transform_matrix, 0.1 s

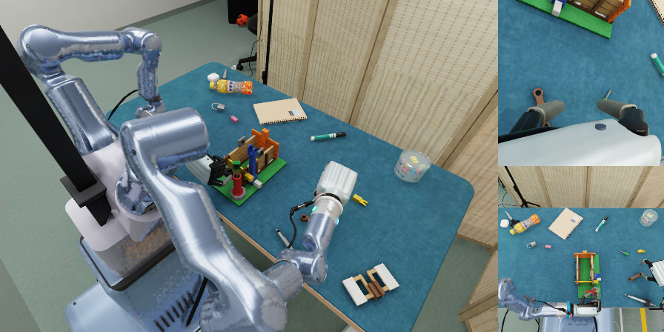R 376 -321 164, 29 49 -82, 89 19 42, 38, tips -6 67 134, -4 127 142, -12 86 85, -30 85 81, -49 91 78. L 247 -80 128, 77 -40 -50, -46 -89 -1, 24, tips -8 71 134, -6 120 141, 5 86 86, 23 87 81, 41 93 79. Camera -130 -521 780, 49 47 -73, 68 -73 0
right matrix: -0.358 0.889 0.286 0.376 0.852 0.186 0.490 -0.321 0.382 0.419 -0.823 0.164; gripper: 0.038; thumb: -0.006 0.067 0.134; index: -0.004 0.127 0.142; middle: -0.012 0.086 0.085; ring: -0.030 0.085 0.081; little: -0.049 0.091 0.078
left matrix: 0.438 -0.461 0.772 0.247 -0.233 -0.888 -0.397 -0.080 0.868 -0.006 -0.496 0.128; gripper: 0.024; thumb: -0.008 0.071 0.134; index: -0.006 0.120 0.141; middle: 0.005 0.086 0.086; ring: 0.023 0.087 0.081; little: 0.041 0.093 0.079

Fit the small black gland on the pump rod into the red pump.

right matrix: -0.358 0.889 0.285 0.376 0.852 0.186 0.490 -0.321 0.383 0.419 -0.824 0.164; gripper: 0.039; index: -0.004 0.126 0.141
left matrix: 0.435 -0.466 0.770 0.247 -0.239 -0.885 -0.400 -0.083 0.868 -0.010 -0.496 0.127; gripper: 0.000
